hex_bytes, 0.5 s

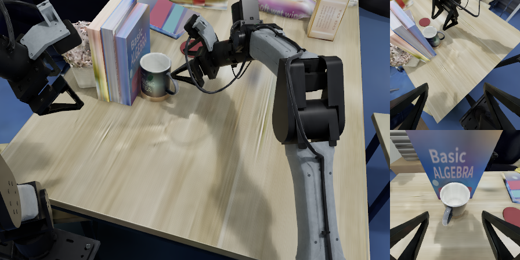R 14 575 729, -84 48 24, 27 0 96, 98. L -193 450 488, 53 76 37, 57 0 -82, 98. Camera 696, 6 75 66, 100 -8 0

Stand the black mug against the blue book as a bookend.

7FD7FD7FB80080080000080080080080080080000B
